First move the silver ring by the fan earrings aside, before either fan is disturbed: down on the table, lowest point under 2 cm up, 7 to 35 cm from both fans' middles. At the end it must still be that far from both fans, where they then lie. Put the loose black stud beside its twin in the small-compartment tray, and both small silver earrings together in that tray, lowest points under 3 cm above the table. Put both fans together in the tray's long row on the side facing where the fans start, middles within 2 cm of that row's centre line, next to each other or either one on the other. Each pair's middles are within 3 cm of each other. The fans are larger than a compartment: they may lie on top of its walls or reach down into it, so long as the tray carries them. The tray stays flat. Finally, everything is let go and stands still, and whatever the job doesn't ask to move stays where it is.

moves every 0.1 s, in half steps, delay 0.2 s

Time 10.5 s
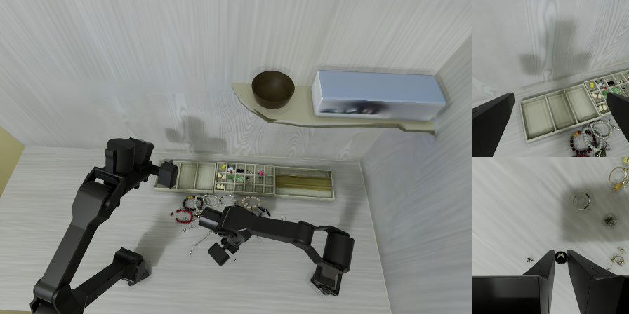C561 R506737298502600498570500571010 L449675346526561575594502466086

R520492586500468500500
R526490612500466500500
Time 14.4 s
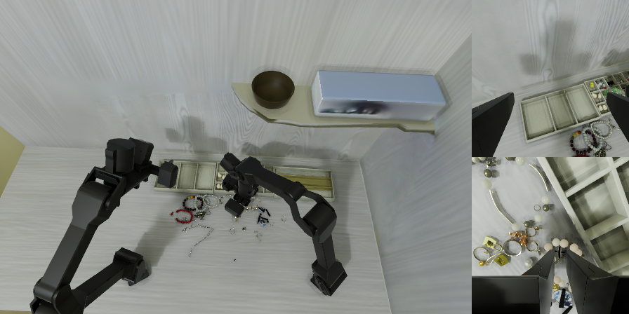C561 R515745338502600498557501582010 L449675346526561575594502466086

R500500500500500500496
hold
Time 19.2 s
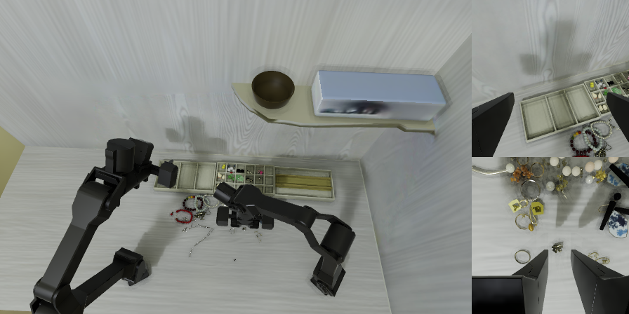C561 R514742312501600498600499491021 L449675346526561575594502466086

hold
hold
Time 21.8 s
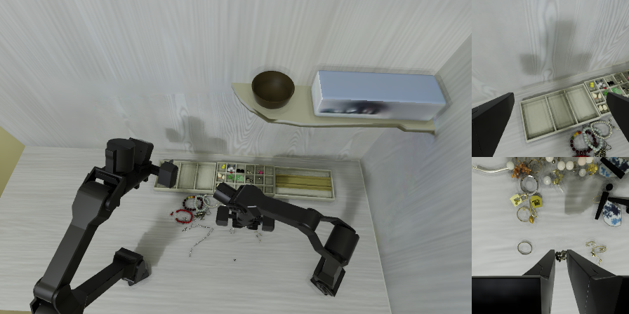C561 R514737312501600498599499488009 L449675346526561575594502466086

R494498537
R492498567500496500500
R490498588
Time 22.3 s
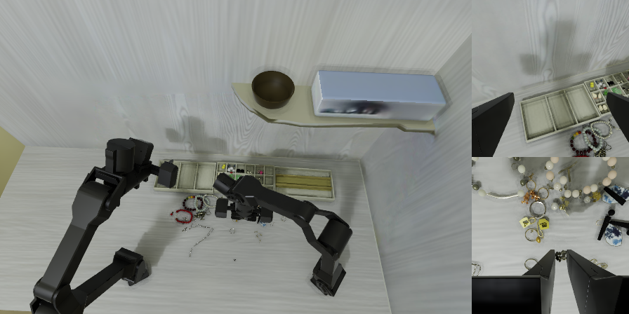C561 R512737324501600498600499491009 L449675346526561575594502466086

R488496602500496500500
R491498590
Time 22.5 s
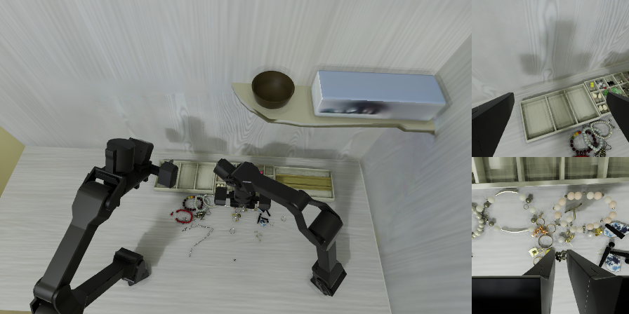C561 R511737335501600498600499491009 L449675346526561575594502466086

R492510565
R494520549500498500500
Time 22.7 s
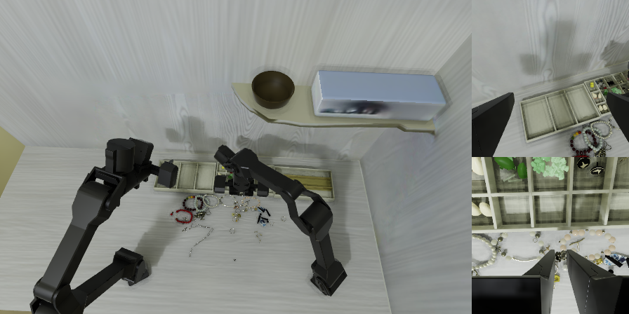C561 R510737342501600497600499492009 L449675346526561575594502466086

R497526523
R499524508
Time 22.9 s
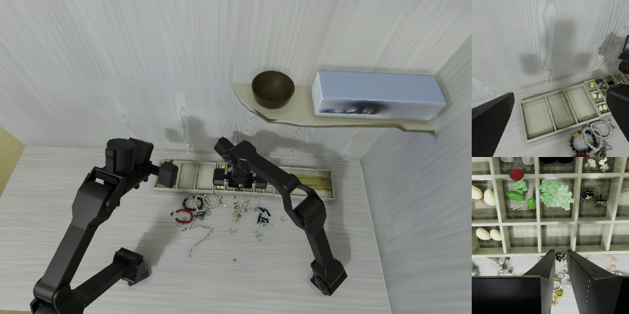C561 R509738348501600497600499493009 L449675346526561575594502466086

R500516500500500500508
R500506500500500500508
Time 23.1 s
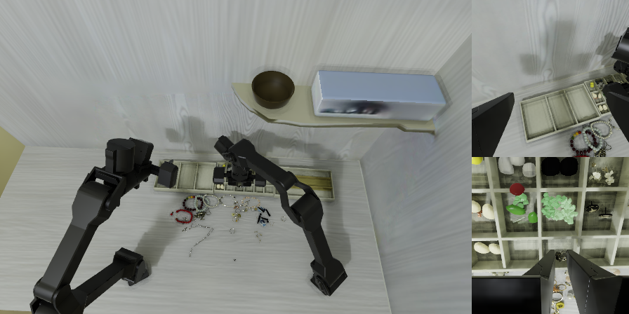C561 R509741350501600497600499493009 L449675346526561575594502466086

R500500498500500500506
hold
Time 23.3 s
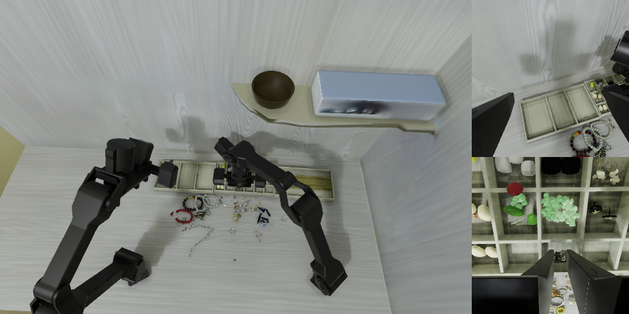C561 R509742350501600497600499494017 L449675346526561575594502466086

hold
hold
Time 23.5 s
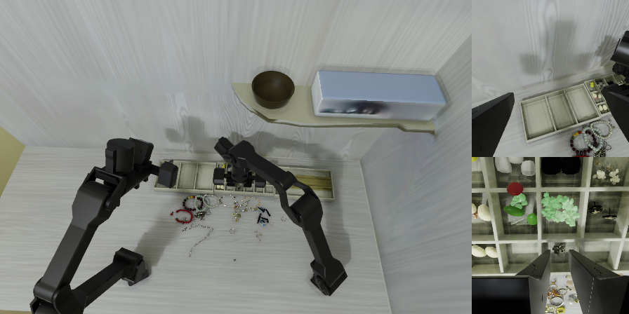C561 R509742350501600497600499494017 L449675346526561575594502466086

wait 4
R502484498500488498500
R504468498500478498500
R523470471500450500522
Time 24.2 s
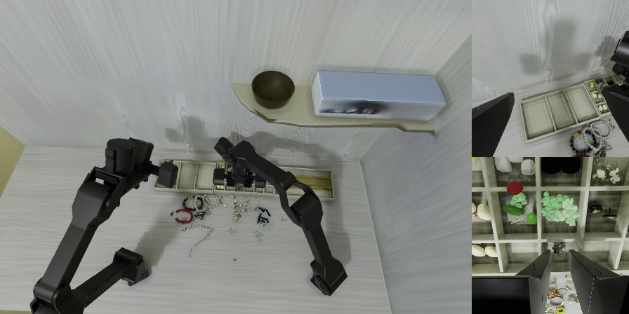C561 R509742350501600497600499494017 L449675346526561575594502466086

R541482443500428500522
R561498418500412500511
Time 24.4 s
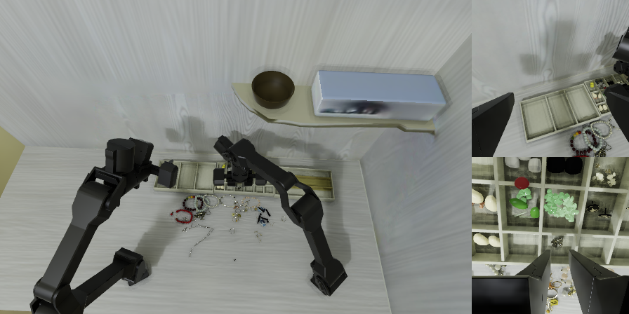C561 R511737348501600498600499509027 L449675346526561575594502466086

R569502407500408500500
R568510409500406500500
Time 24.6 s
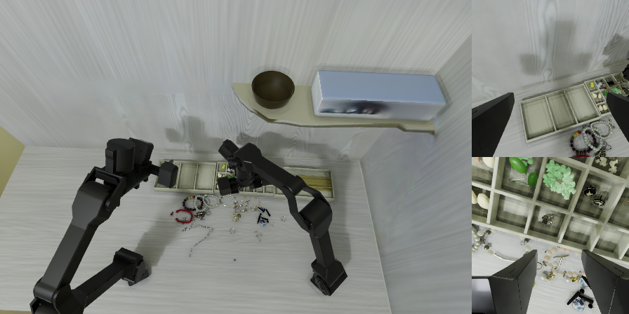C561 R515737343502600497595499532040 L449675346526561575594502466086

R561516418500404500500
R547522436500410500500
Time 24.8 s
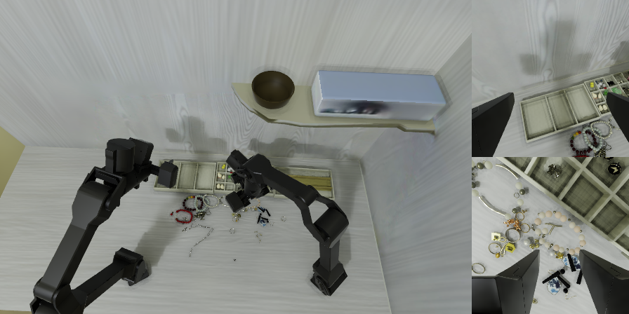C561 R522737333502600497580500560037 L449675346526561575594502466086

R538526447500416500500
R526520463500446500500
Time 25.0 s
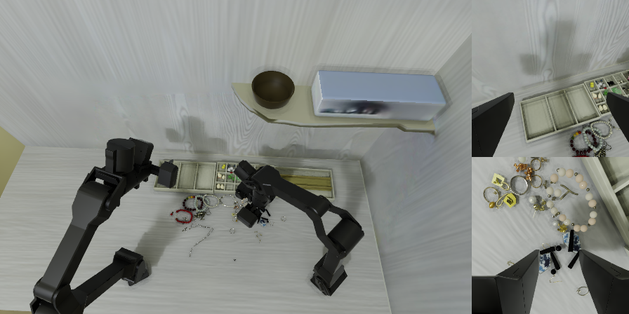C561 R529739324502600497549501587037 L449675346526561575594502466086

R521516473500470500500
R511506489500490502500
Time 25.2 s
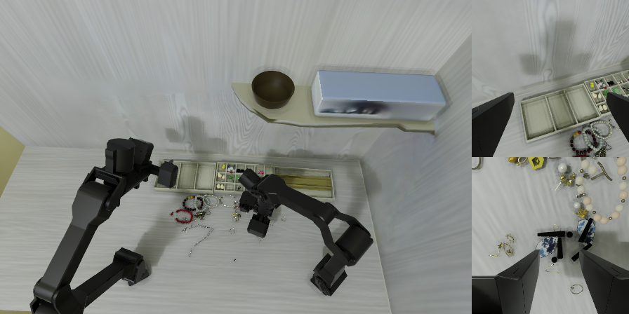C561 R532741320502600497527502596037 L449675346526561575594502466086

R503502496
hold
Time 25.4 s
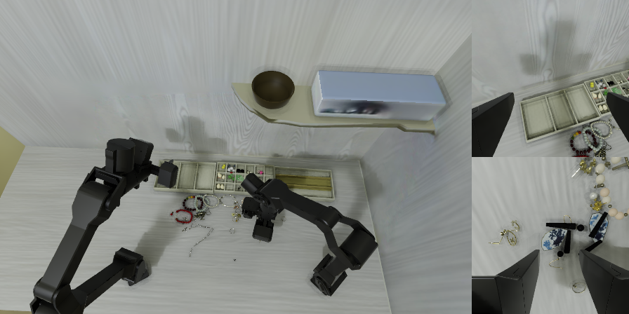C561 R533742318502600498524502597037 L449675346526561575594502466086

hold
hold
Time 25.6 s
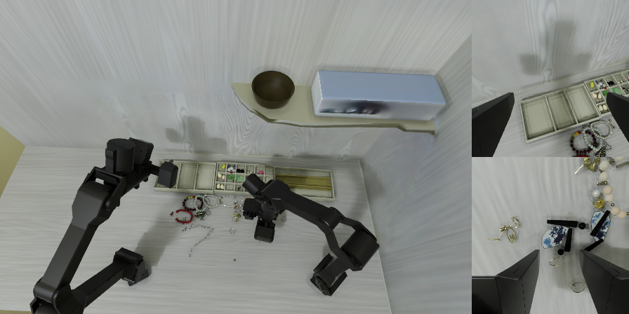C561 R533742318502600498524502597037 L449675346526561575594502466086

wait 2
R496512500
R492524501
R494528499
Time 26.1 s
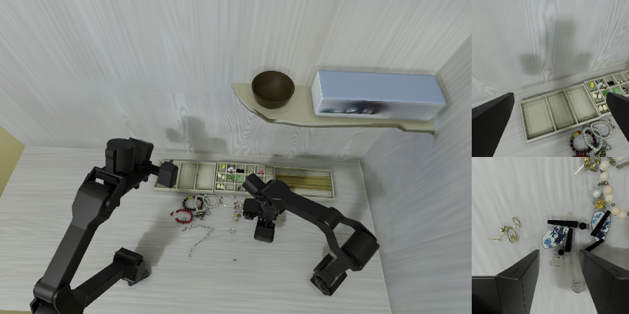C561 R533743318502600498524502597037 L449675346526561575594502466086

R498524498
R500520500
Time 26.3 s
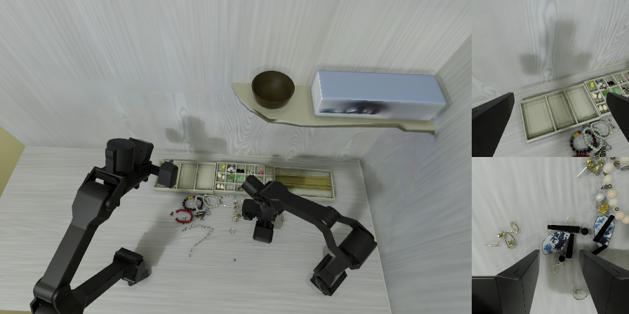C561 R532745318502600498524502597037 L449675346526561575594502466086

R500518500
R500510500500500498486
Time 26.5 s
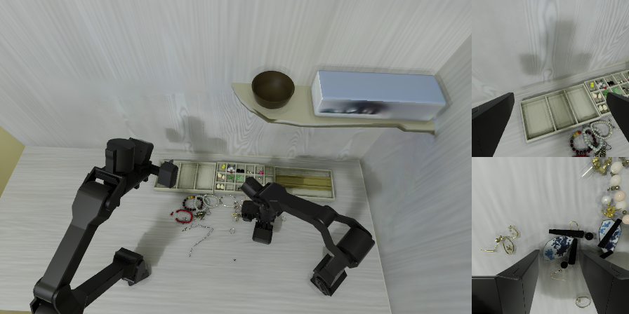C561 R532747318502600498524502597037 L449675346526561575594502466086

R502506498500500498486
R502502496498500500493
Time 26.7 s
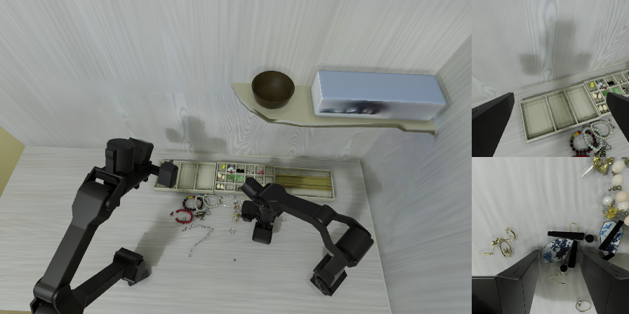C561 R532748319502600499524501597034 L449675346526561575594502466086

R500502496498500500495
R502502496498500498495
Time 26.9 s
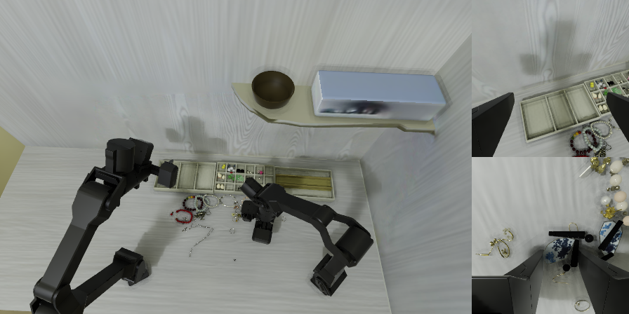C561 R532748319502600499524500597029 L449675346526561575594502466086

R500500496500500500495
R500488498498500500505
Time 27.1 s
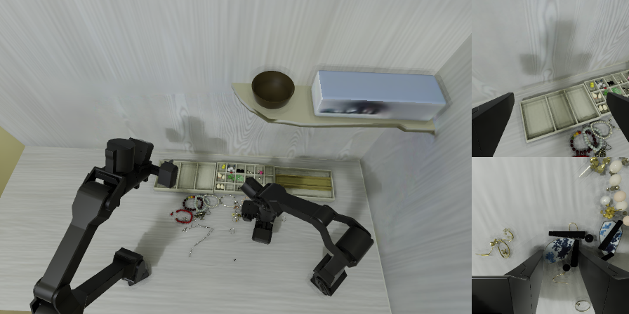C561 R532748319502600499524500597029 L449675346526561575594502466086

R502474496
R500454500
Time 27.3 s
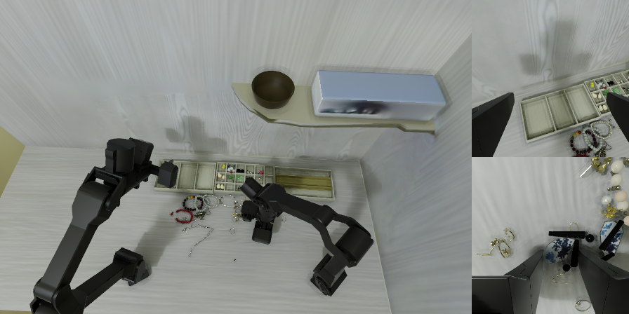C561 R532748318502600499524501597029 L449675346526561575594502466086

R500446500
R498454502
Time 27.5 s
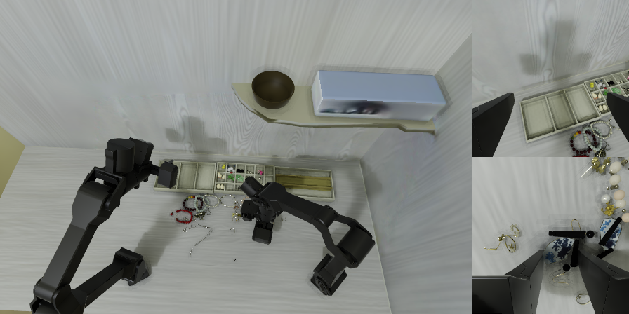C561 R532745318502600497524502597029 L449675346526561575594502466086

R500468500
R500484500
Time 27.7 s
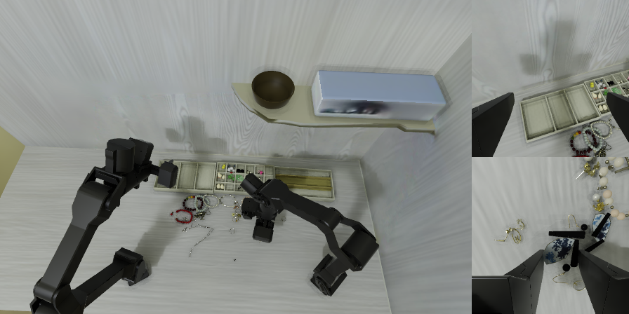C561 R532739318502600497524502597029 L449675346526561575594502466086

R500494500
hold
